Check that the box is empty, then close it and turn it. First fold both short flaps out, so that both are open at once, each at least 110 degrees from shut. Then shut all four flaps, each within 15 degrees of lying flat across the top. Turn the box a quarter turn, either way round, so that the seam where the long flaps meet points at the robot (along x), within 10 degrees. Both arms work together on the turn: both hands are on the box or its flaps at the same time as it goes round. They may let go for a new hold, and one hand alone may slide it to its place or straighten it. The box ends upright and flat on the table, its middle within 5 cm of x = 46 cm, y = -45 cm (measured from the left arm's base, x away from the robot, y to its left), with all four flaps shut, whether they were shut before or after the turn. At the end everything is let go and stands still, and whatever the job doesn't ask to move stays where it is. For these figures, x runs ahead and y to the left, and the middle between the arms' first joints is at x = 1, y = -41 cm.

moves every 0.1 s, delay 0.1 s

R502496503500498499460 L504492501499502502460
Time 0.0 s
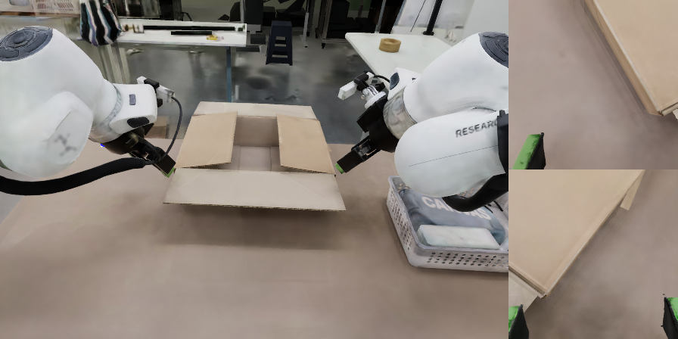C538 R556602387478583552576481562082e612503258 L453607385520586547584510447082e402503259

R503492506500496499460 L507485502499504505460
R506487512499492498460 L515474505497507509460
R507485515499489497460 L519470506496509512460
R508488523498484495460 L532481510494515518460
R507493529498480494460 L541496514493519523460
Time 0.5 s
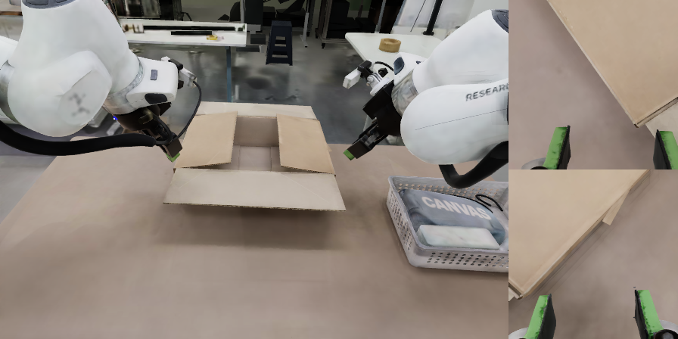C538 R559597392475584548565478572046e614503261 L460597386512590541573520435048e405503261

R507496534498479494460 L548505517492519524460
R508495533498479493469 L547501518493519524466
R507494531498479493479 L545497515493519524475
R508493532498478494488 L546498515493519525484
R508494532498479495500 L545499516493518524493
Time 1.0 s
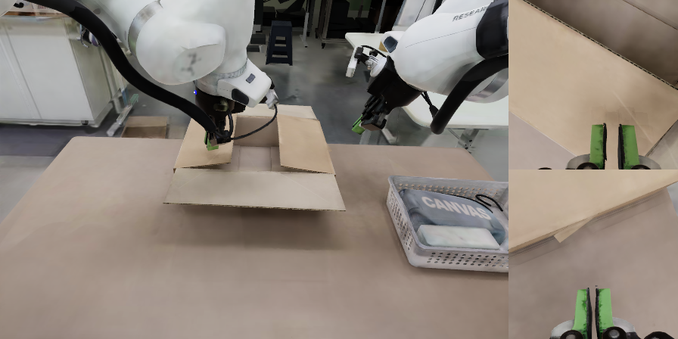C538 R564594408470589535529473592002e612503276 L484599392484594529530533410004e419507284

R508495530498480494500 L543498516493517522500
R504495522499486496500 L530497511495512516500
R502497514499492498500 L519497508497507510500
R502498505500496499500 L506497504499504504500
L501497502
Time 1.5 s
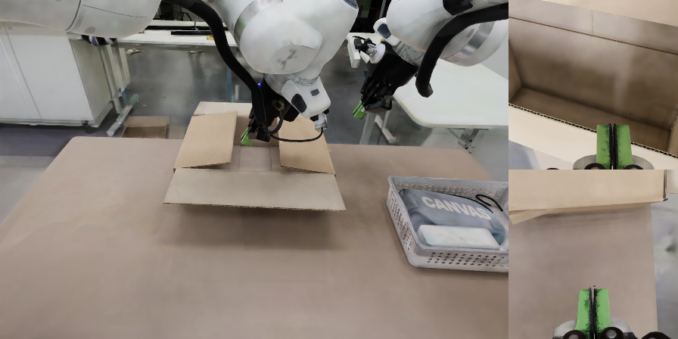C538 R567592420470592525501474597001e605506288 L501599398463589527498528404000e434519303

hold
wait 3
L498508500
L497517500
L495528501
L494532501
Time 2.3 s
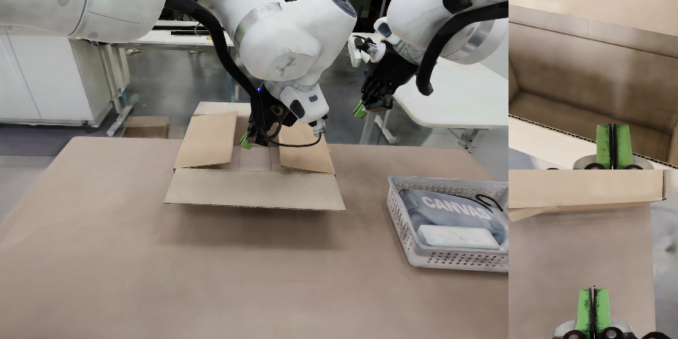C538 R567592420469592525501474597001e604506288 L499605397462589527498528404000e434519304

L491526501
L488517501
L484501501
L482493501
L484484500
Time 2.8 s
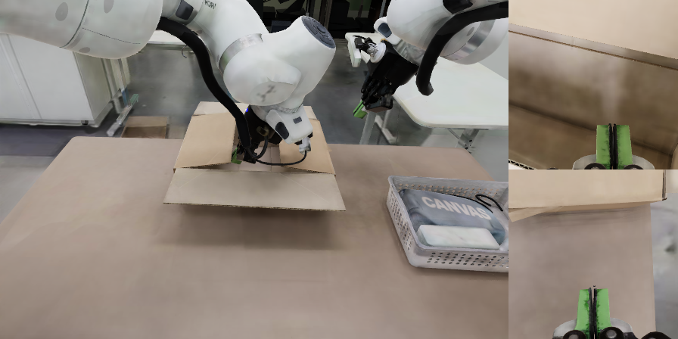C538 R567592420469592525501474597001e604506288 L492611398462588528498529404000e431517303

L487480499
R494501500500501498500 L486474499500501497500
R488502500500501496500 L483469499500502494500
R468504501501503489500 L476466500499504486500
R454505503501505484500 L473467499499506480500
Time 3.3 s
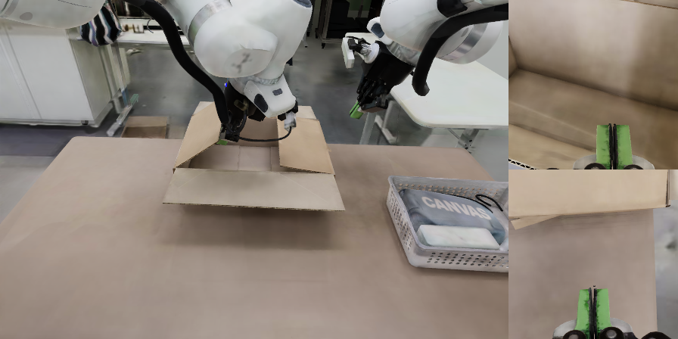C538 R562593419476594525501474597001e600507290 L484596398472592529497529404000e423510292

R441506504501506480500 L465474500499507476500
R443506504501507479500 L462481498499507476500
R445504505501507478500 L461491498499508476500
R441504504501507478500 L460496499500508476500
R442504505501507479500 L461504499500507475500
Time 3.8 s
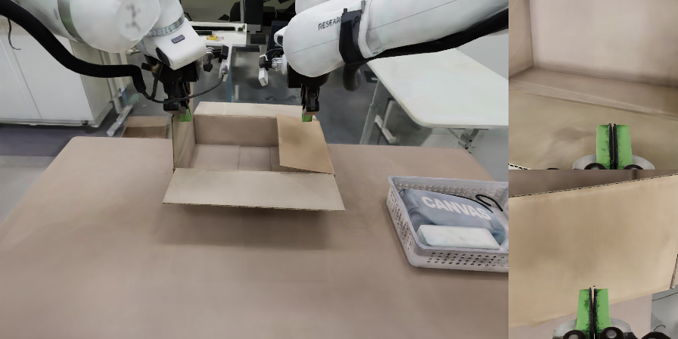C538 R530596419515595527501472596001e582516299 L463586399517594528498529404000e409503273

R444504506501507480500 L463508500500508475500
R461508505501505486500 L479507500500506483500
R476513504500503491500 L491503500500503491500
R495525504500501496500 L504499499499501497500
R502533503
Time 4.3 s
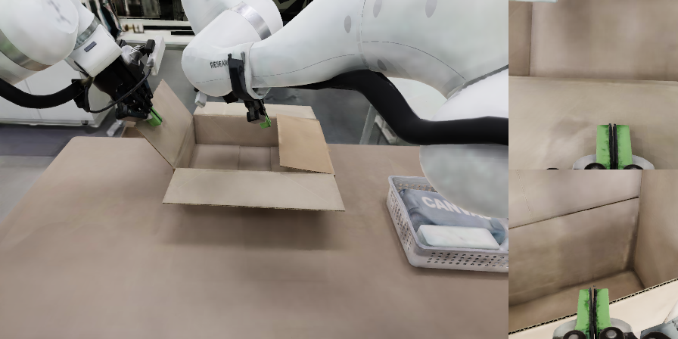C538 R512602420538589526501472596001e562533308 L452589398542587526498529404000e404502269

R506533501
R509527501
R514511500
R518501500
R517489500
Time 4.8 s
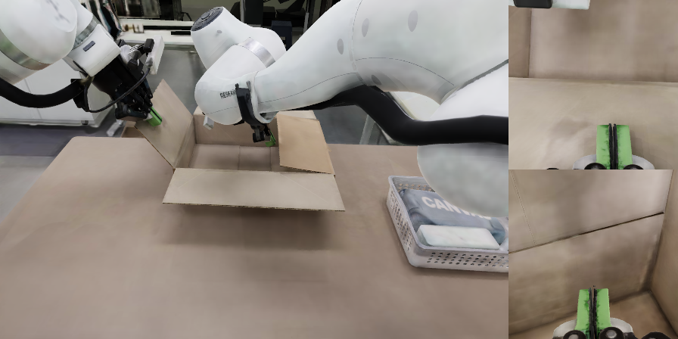C538 R518614420538589526501472596001e563532308 L452589398542587525498529404000e404502269

R513484500
R512477500501500501500
R514472499
R520467499500497508500
R523465499500495514500
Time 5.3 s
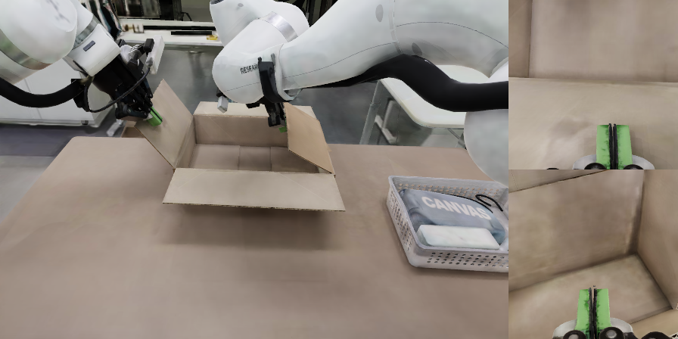C538 R525602421536590526501471596001e570524304 L452589398542587525498529404000e404502269

R531470499501494522500
R534475498501493524500
R536486498501491525500
R540490498500492525500
R540500498500492526500
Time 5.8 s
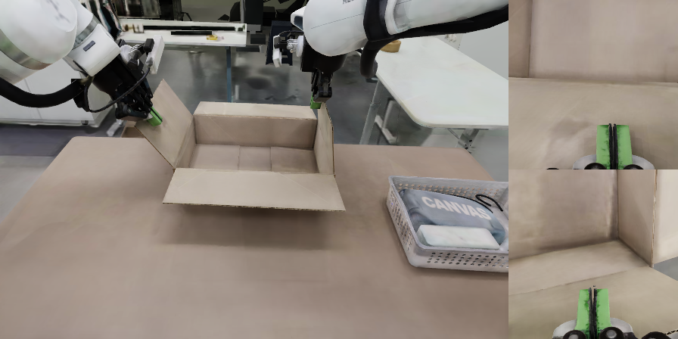C538 R545587420490595529502471596001e594508292 L452589398542587525498529404000e404502269

R539507499501492526500
R529510499501494520500
R519508500501495514500
R503503500501497507500
R501502500
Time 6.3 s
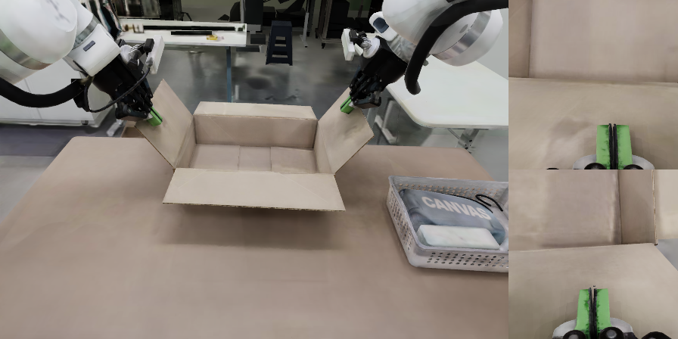C538 R559589420457586527501471596001e604505287 L452589398542587525498529404000e404502269

hold
hold
hold
hold
R504495507500500501500 L497494495500501499500
R507489513500500502500 L493489490499501497500
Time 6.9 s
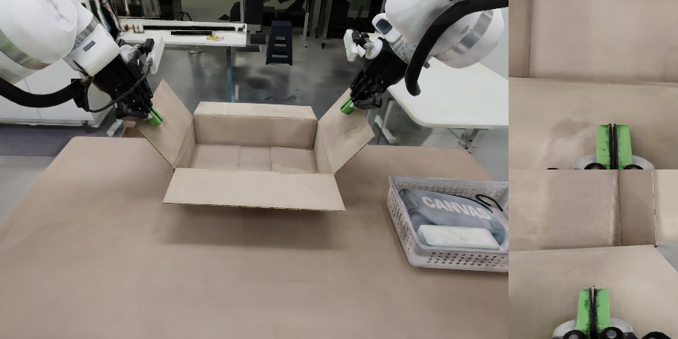C538 R559589420457586527501470595001e604506288 L452589398543587525498529404000e403502268

R512480525499499506500 L487479479498501494500
R514475532499499508500 L484474472497501492500
R509491545500498512500 L490491463496502489500
R500511552500497514500 L497511457495503486500
R496525561500497516500 L501525454495503484500
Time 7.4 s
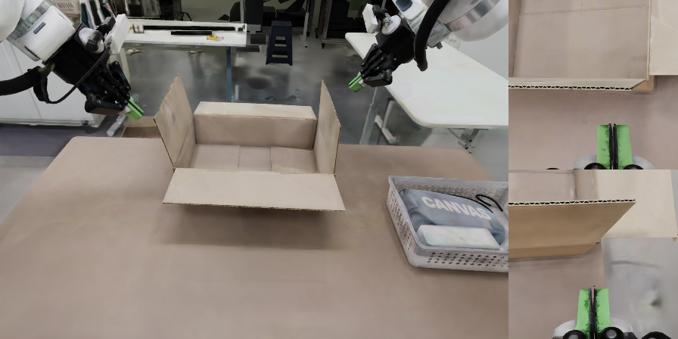C538 R564584438443578527505471596001e602512302 L447583383558579517499522402000e397503257

R497519562500498516500 L500520453495503484500
R494524546501498514500 L504524463495503486500
R490538530501498511500 L508534476497502489500
R485550522501499510500 L512543485497502491500
R486549524501499510500 L511545485497502491500
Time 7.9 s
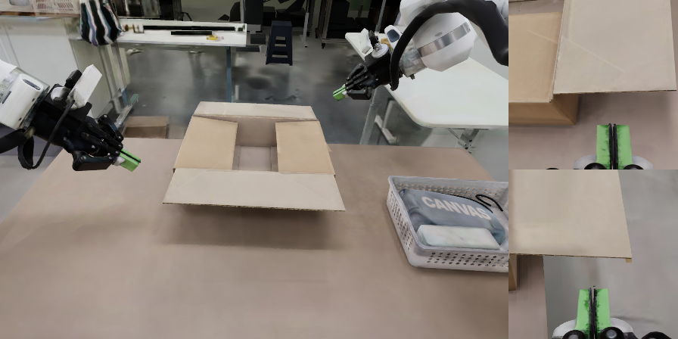C538 R561603459426563525510473596001e600532327 L450599365576564508498514401000e392504254

R489548524501499510500 L510542485497501491500
R488547523501498510500 L511540484497501491500
R491533517501499507500 L509529488498501494500
R494521512500499505500 L505520493499501496500
R496503505 L502506498
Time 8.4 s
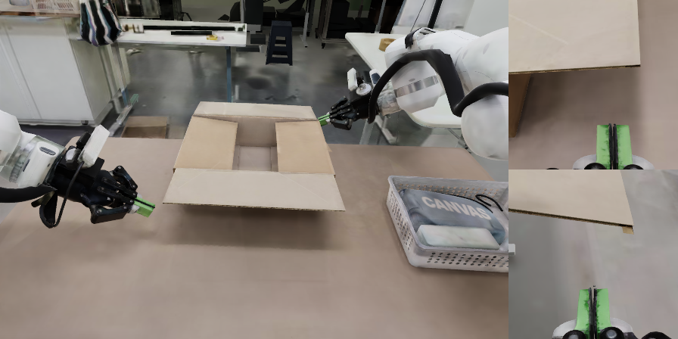C538 R557625469418552524512474596001e602549340 L455617359584554503498510400000e394503266

R497500502 L500502499
hold
hold
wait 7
R492500501 L508500500
R483500501 L517500500
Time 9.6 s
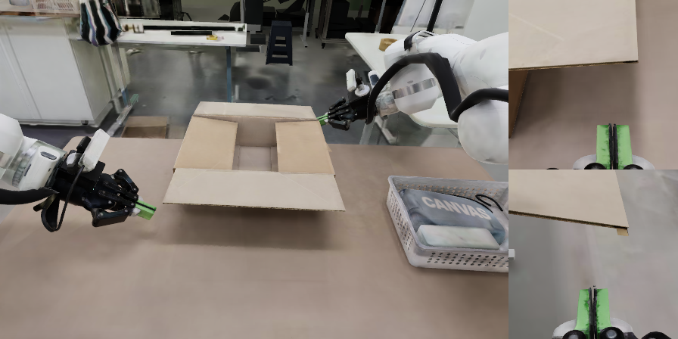C538 R555625469417551523511474596001e601551341 L456617358585553503497509400000e395503268

R475499502 L527499500
R472498503 L529499501
R482490504 L519492502
R493485504 L509486503
R501478503 L501481504
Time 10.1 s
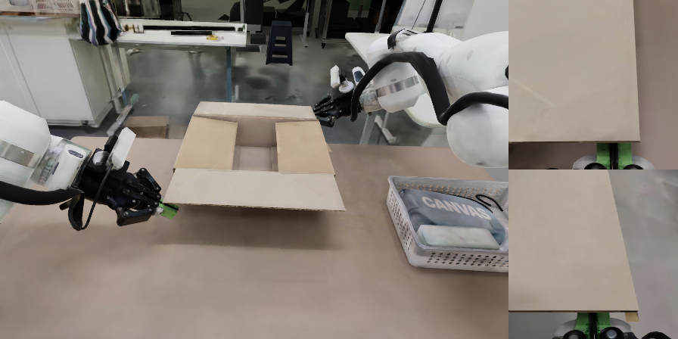C538 R545622470417551524512474596001e598552340 L466615358584554503497509400000e396503267

R501475500 L500482503
R500470497 L500478508
R500466493 L500473511
R500463482495499500500 L500468520499498500500
R500463472491499500500 L501467527499496500500
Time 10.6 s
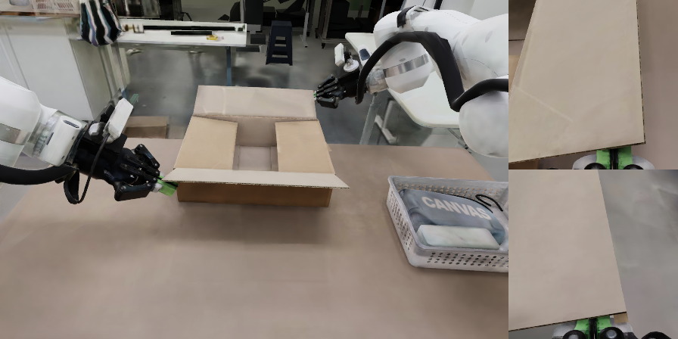C538 R545606469417550523512475596001e599545337 L466602363584553504499509400000e393503262

R500467463488499498500 L503469534500491503500
R499470458486499497500 L503472538499487506500
R497476454488497492500 L503479539499485510500
R499479454490496488500 L502482539498486513500
R499490451496489485500 L501497543496485515500
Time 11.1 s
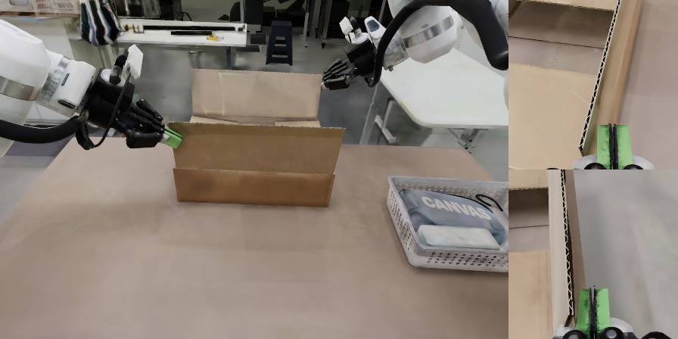C538 R544589450420559508507496600001e599530326 L467588381576562520518509402000e396503262

R499499449501481484500 L502507545495484515500
R500519454503477484500 L502522542495485514500
R499528459505476485500 L504528537495485513500
R498533469506479487500 L503532527494487512500
R498532476507482489500 L504531521495488511500
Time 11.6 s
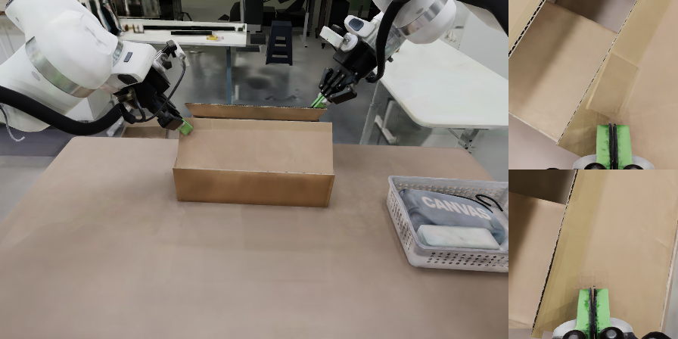C538 R542595426441579485469494595001e596522318 L468596402550580532543509410000e406503275

R499525486506487492500 L502524512496491507500
R499521491504490494500 L501520508497493506500
R501515496503493496500 L501514504497496504500
R500513498503494497500 L501511503498496503500
R501501502503496497540 L500500499497497503540
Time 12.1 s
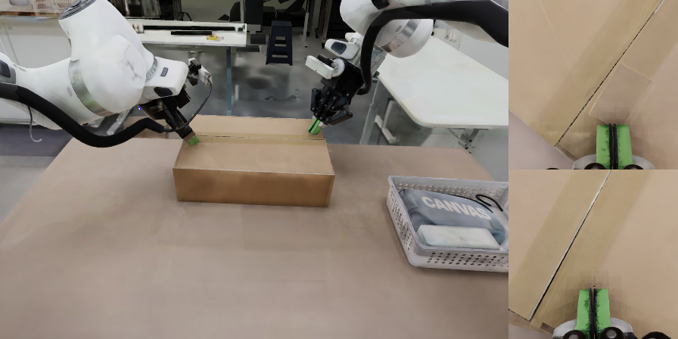C538 R541606420454587481448492585001e593522317 L470606407536587533554509416000e412505283

R502491505503498496540 L498492495497498504540
R507485519507496489540 L494486481490496508540
R511488529511494482540 L488489468485493513540
R511496540515492476540 L485495460480490518540
R513504544517491475540 L486501458479489519540
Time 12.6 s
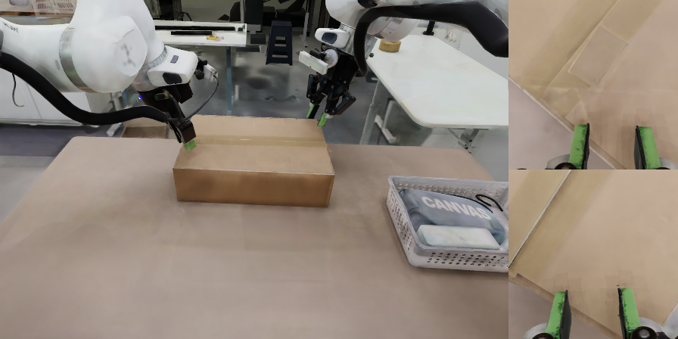C538 R545602432479597493437492577040e589526319 L466601395516597517562503422037e410504280

R512505536513494480540 L489505468483492515540
R509503524509496487532 L494503480489494510535
R507498511504498494523 L496503491495497504526
R502499503502499498514 L499502498498500501518
R500500500500500499505 L500501501500500500509
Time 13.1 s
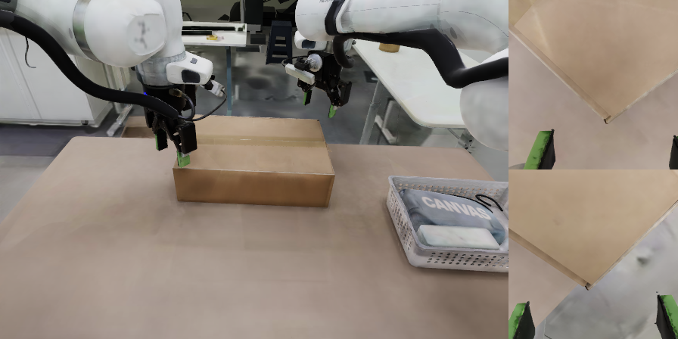C538 R549604443499600506430495571081e583531323 L463603385500600500569500428079e412504281

R500500500
hold
hold
hold
hold
hold
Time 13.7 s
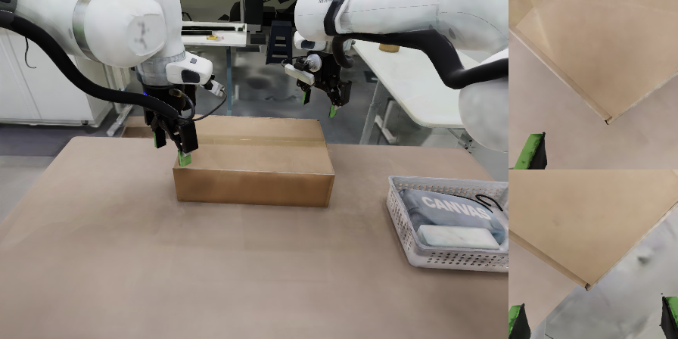C538 R549604443500600506430495571081e583531323 L462603385500600500569500428081e412504281

hold
hold
R500508499 L501508500
R500517499 L501517501
R499530499 L502530502
R498538499 L502537502
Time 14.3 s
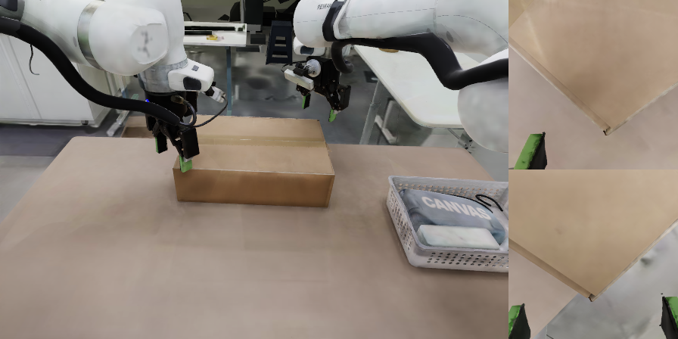C538 R549608442501600506430496572081e582531322 L463608385499600499569500428081e412505283

R500533493501501501500 L500532503501503499500
R503524489501503501500 L499523505501505499500
R508508476500505501500 L494509510501508500500
R512501468499506501500 L492502514501511500500
R512499463500506501500 L493498516501512500500
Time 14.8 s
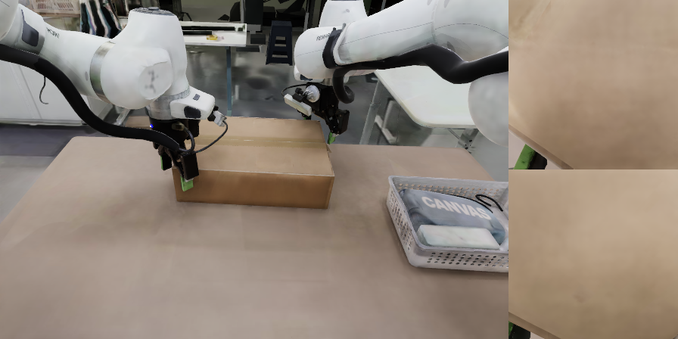C538 R551620436500600506435496575081e583528319 L462620388499600500561500421081e415507288

R510500464500506500500 L495499515501512500500
R508501462500507500500 L496500515501513500500
R508501459499508501500 L497499517501514500500
R509500454500509501500 L498499517501516500500
R510500450500510500500 L500499517501518500500
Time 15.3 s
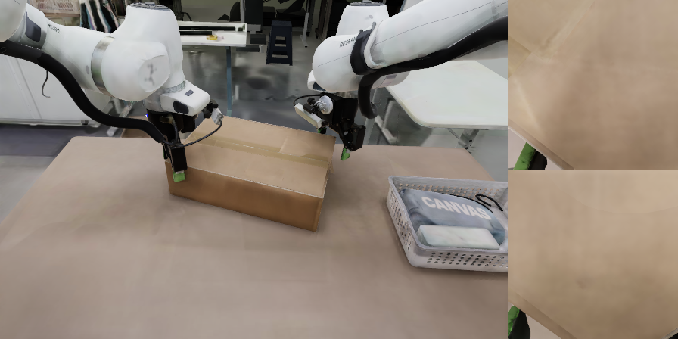C538 R556620416500600504446496584081e590515304 L459619395499600502539502408081e415508292

R507500447500511500500 L501500517501518500500
R505500447500511501500 L502499518501518500500
R503500448500512501500 L506499517501519500500
R501500448500512501500 L508499517501519501500
R498500449500512500500 L510499516501518501500
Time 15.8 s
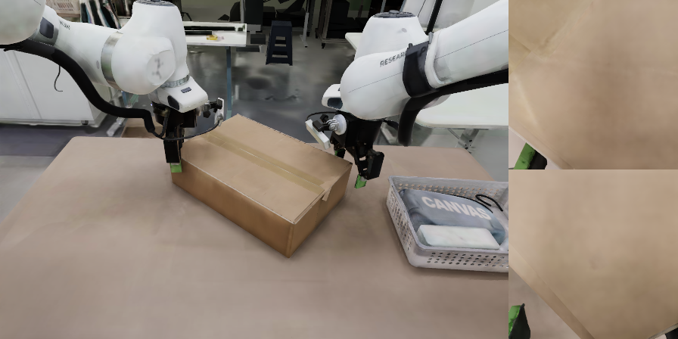C538 R560619389500600503466497594081e602505286 L460619404499600504504504400081e417511298

R497500449500512500500 L512499517501518501500
R494499449500513500500 L516499516502518501500
R493499449500514501500 L519499515502519501500
R490499449500514501500 L523500513501519501500
R489499449500515500500 L525499514501519501500
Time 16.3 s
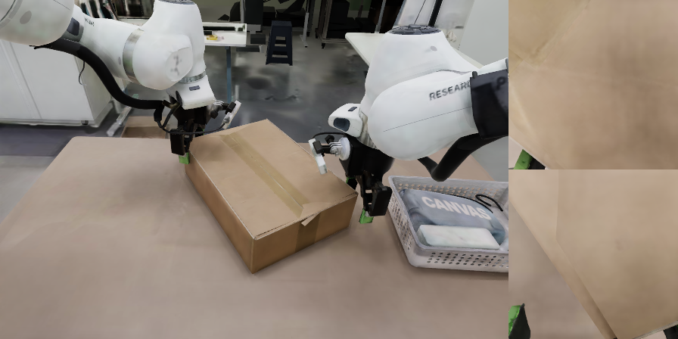C538 R557618363500600502491498600081e613503269 L468619411499600507469507405081e421515304

R486499450499516500500 L528499512501519501500
R484499451499517500500 L531498510501519501500
R483499456499517501500 L532499507501518502500
R482499459500516500500 L532499507501517502500
R486497468500513500500 L526497506501514501500
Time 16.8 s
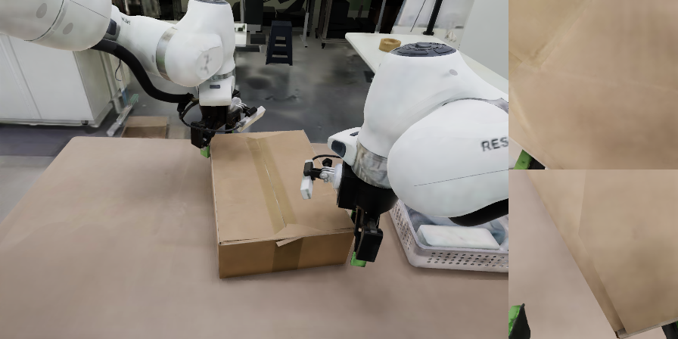C538 R549618336500600500525500597081e622505254 L485618417499599510434507425081e426520311

R490496475500511500500 L519495505500511501500
R501486488499506501500 L503485506500506501500
R509477495 L494476507
R511461500 L490460506
R508452499 L493451503
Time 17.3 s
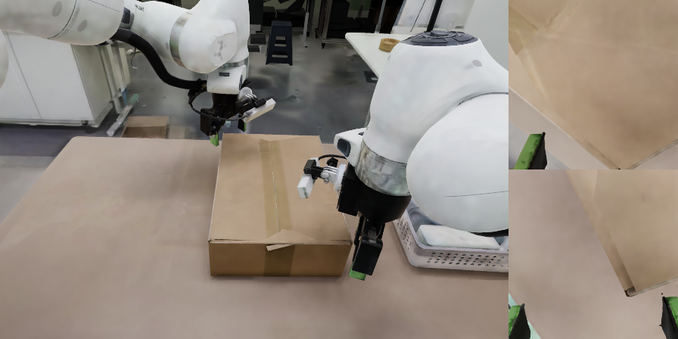C538 R548610330499600500535500594081e627507247 L488611420499599511427507432081e427522313

R505461499 L498460501
R504476500 L498475500
R502494501 L500494501
R501498501
hold
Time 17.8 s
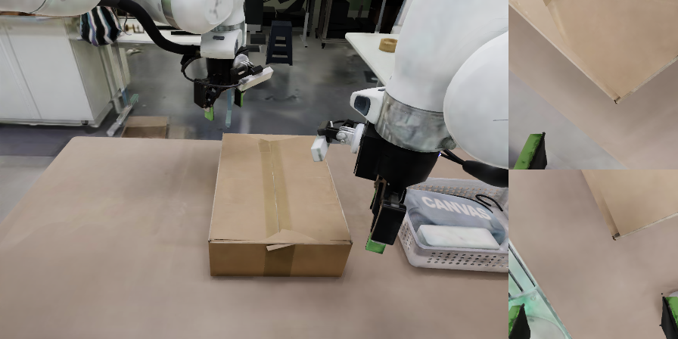C538 R550596329499600500535501594081e631509242 L486596421499599511427506432081e426520311

hold
hold
hold
hold
hold
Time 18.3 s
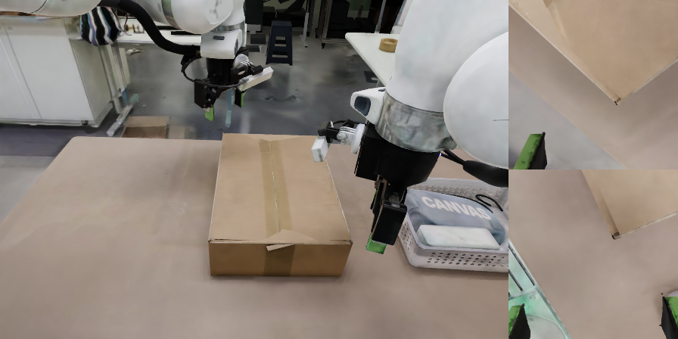C538 R550596329500600499534501594081e631509242 L486596421499599510427506432081e426521311

hold
hold
hold
hold
hold
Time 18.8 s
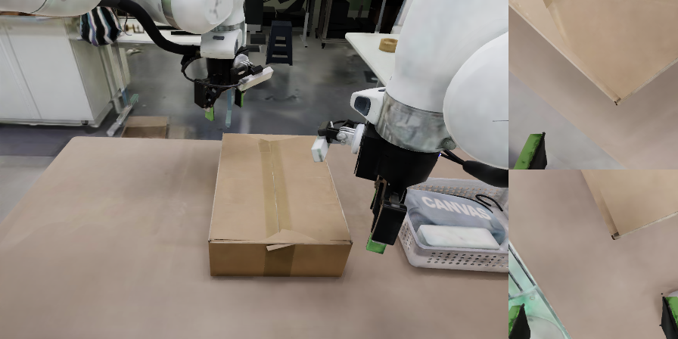C538 R550596329500600500534501594081e631509242 L486596421499599510427507432081e426521311

hold
hold
hold
hold
hold
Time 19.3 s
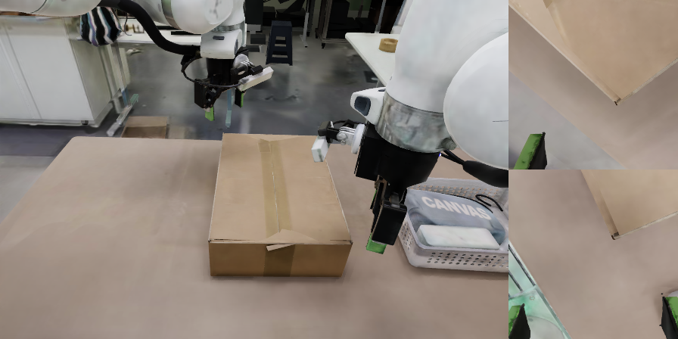C538 R550596329500600500534500594081e631509242 L486596421499599510427507432081e426521311

done
